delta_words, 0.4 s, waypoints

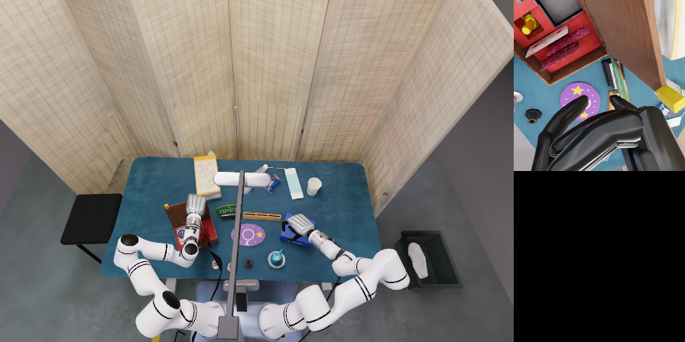R 156 1199 471, -66 70 -27, -46 -9 88, 34, tips -23 101 115, -42 127 138, -43 79 93, -54 79 74, -68 84 61. L -244 1192 587, 27 95 16, 9 -19 98, 21, tips 29 96 116, 53 117 134, 49 78 87, 63 78 74, 72 83 55. Camera 1402, 2 83 56, 100 -2 0

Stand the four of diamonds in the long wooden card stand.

R right 0 tipaway 0 open 6t500500499i500499500r500500500 L left 7 down 42 near 10 cw 23 tipleft 11 close 9t499502498i500497499
